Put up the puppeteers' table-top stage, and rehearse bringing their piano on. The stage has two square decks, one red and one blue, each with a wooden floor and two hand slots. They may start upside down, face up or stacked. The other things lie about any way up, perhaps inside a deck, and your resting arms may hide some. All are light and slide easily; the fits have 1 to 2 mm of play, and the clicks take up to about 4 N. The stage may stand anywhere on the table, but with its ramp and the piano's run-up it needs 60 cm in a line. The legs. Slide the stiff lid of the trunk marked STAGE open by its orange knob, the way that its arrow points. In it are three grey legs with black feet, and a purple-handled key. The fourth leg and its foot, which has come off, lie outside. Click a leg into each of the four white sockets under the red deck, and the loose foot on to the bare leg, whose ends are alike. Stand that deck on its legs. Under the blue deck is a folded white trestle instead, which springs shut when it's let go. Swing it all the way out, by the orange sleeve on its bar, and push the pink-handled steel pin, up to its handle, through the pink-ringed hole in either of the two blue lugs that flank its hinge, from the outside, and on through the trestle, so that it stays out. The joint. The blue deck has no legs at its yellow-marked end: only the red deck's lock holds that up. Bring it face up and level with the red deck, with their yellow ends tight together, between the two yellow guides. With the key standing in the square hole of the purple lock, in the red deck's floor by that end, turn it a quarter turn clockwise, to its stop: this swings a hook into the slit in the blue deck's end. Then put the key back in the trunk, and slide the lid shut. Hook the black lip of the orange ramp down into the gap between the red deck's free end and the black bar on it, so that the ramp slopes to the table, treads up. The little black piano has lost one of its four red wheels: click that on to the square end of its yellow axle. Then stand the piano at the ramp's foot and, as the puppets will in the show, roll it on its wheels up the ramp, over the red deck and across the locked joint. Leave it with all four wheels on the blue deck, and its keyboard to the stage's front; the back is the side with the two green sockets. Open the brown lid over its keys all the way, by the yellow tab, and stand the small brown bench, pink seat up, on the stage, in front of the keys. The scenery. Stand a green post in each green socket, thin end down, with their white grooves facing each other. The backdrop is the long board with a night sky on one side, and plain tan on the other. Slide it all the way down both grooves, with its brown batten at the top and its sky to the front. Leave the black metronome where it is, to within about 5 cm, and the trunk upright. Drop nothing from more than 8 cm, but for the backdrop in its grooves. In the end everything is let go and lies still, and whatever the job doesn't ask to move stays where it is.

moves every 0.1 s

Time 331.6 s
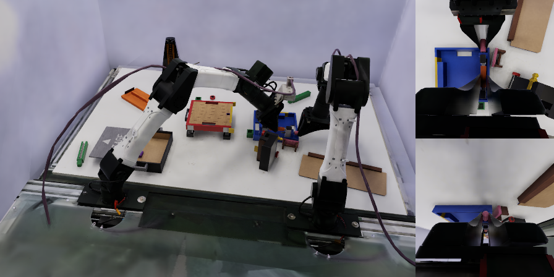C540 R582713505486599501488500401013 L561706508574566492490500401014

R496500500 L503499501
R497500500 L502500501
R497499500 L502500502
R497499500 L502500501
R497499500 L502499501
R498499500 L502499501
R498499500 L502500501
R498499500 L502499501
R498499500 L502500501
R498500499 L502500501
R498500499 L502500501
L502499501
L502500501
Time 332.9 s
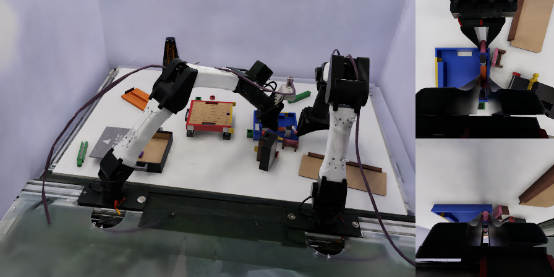C540 R581713505486599502488500401013 L561706508574566493490500401014

L502499501
R500499499500500501526 L502500501501500500517
R500499499500500501526 L502499501501500500517
R500499499500500500524 L502500501501500500515
R515504500499503493500 L499501498
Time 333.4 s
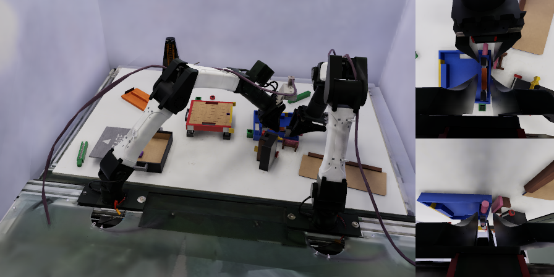C540 R574711505476597502493500400038 L563705509575565495490503401029

R524507501499505490500 L497502498
R526508501499505490500 L496502499
R524508501499505490500 L496502499
R519508501499503491500 L495503498497501502500
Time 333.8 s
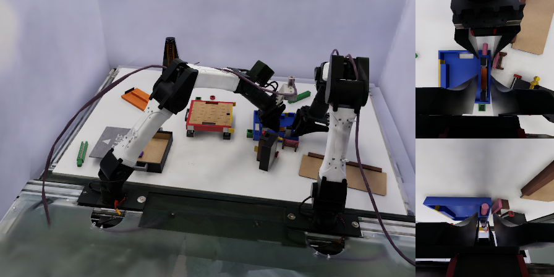C540 R577711505478598502490500400039 L562706509575566494490503400029

R513507502499501492500 L495502498497501501500
R510496502500500494500 L490496499
R509486503501500495500 L485490499
R507470506504500497500 L478484500498498500500
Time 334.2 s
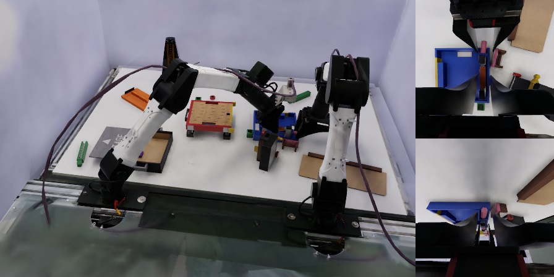C540 R580712504483599501490499401039 L561707508574567493490501401029

R506455509508500497500 L474477501498496500500
R505451511510499498500 L477466503499495498500
R501448512513497497500 L483461503499490497500
R497450511515496497500 L485466502498486498500
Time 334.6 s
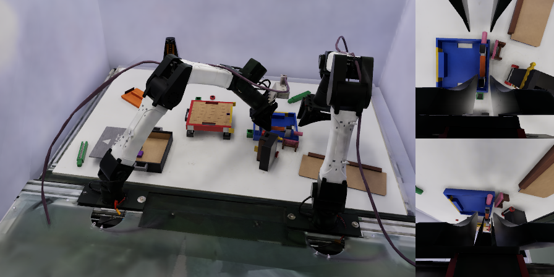C540 R581700507486599509489508401039 L555705508573568494493499400029

R495453511515494497500 L485475501497482500500
R491450512518492497500 L483477503496479500500
R488448515519489496500 L480477503496477500500
R486454513518489496500 L480476503497478499500
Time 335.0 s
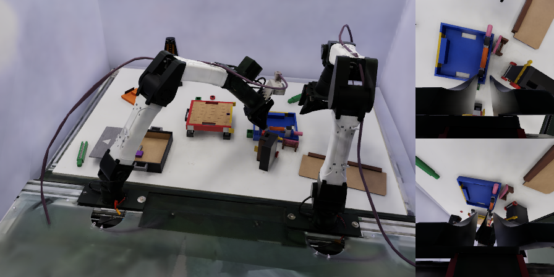C540 R580686509488596524494524403039 L548702508570571504511495401029

R482453514519486496500 L473473501497477499500
R480453514520484496500 L467471501497475499500
R483460515518486496500 L471473502498478498500
R482461516518486496500 L469472502499479498500
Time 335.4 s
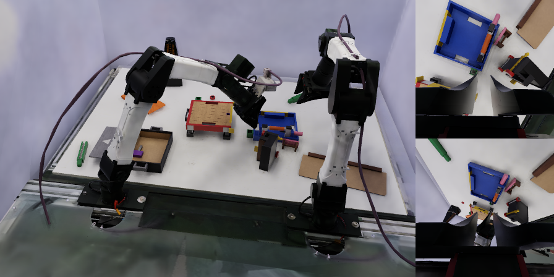C540 R576678509488593534503534406039 L540699505566574512527492404029

R481463516518485496500 L465474503499479498500
R479462517519484496500 L457478501498478499500
R477460517520483496500 L453477501498478499500
R476459517521483496500 L452476500499479499500
